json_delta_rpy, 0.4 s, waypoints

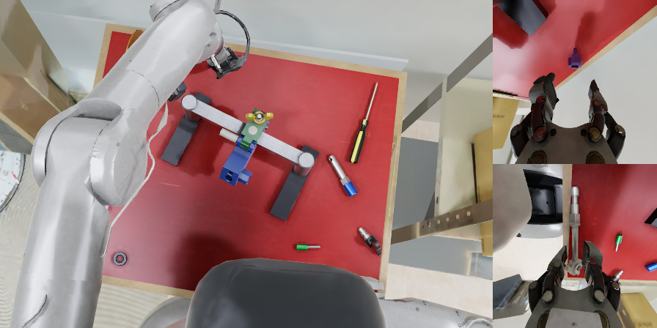R 141 -82 49, -2 25 -97, 100 6 0, 29. L 588 126 66, 20 -18 -96, 78 62 5, 58. Camera 179 26 1255, 16 2 -99, 13 -99 0

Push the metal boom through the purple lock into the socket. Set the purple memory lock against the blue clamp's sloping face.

{"right": {"position": {"x": 0.1, "y": -0.2, "z": -0.1}, "grip": 0.23}, "left": {"position": {"x": 0.9, "y": 4.8, "z": -16.2}, "rotation": {"roll": 0.4, "pitch": 0.1, "yaw": -2.8}}}
